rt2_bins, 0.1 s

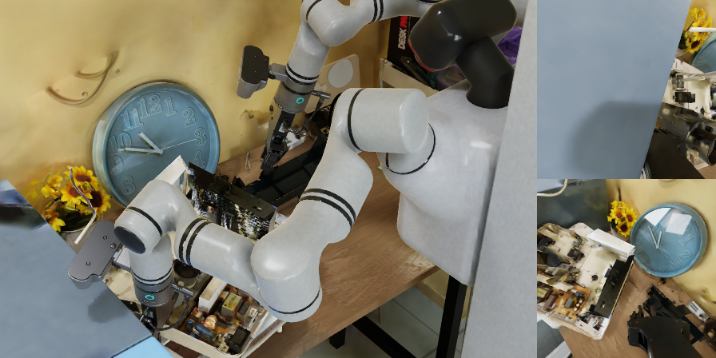R 360 120 182, 28 14 -95, 76 -64 13, 24. L 188 467 109, 28 -16 -95, 43 -86 27, 22. Camera -659 922 1116, 63 -49 -60, -62 -78 0

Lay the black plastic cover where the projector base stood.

0 134 121 126 122 124 141 163 128 127 140 128 128 128 162
